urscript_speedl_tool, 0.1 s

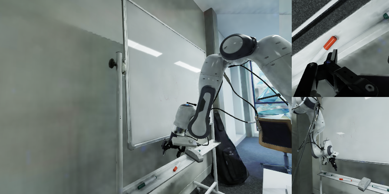R 145 311 794, -26 93 28, -96 -22 -16, 88. Camera 439, 0 -8 100, 100 3 0

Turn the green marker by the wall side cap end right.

speedl(in_tool([0.105, 0.100, 0.013, -0.14, -0.14, 0.71]), a=5)
rq_move(1)
